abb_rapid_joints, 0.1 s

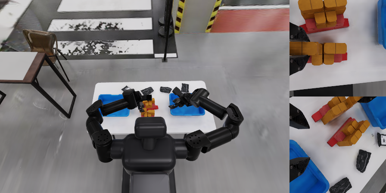R joints -76 -67 87 -111 -69 48 14, 461 -209 210, 28 43 -86, 80 -60 -3, 60. L joints -64 32 -77 -105 7 64 -61, 437 43 168, -1 -26 -97, -100 4 0, 25. Camera -197 2 1437, 52 2 -86, 0 -100 -2
T_ROB_R: MoveAbsJ [-76.1,-67.2,86.9,-111.4,-68.8,47.8,13.6], vmax, fine, tool0;
T_ROB_R: g_MoveTo 60.1;
T_ROB_L: MoveAbsJ [-63.7,32.0,-77.5,-105.1,7.0,64.0,-60.5], vmax, fine, tool0;
T_ROB_L: g_MoveTo 24.6;

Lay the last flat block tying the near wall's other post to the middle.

T_ROB_R: MoveAbsJ [-73.7,-68.6,84.8,-113.2,-80.1,48.9,-0.8], vmax, fine, tool0;
T_ROB_R: g_MoveTo 59.7;
T_ROB_L: g_MoveTo 0.0;
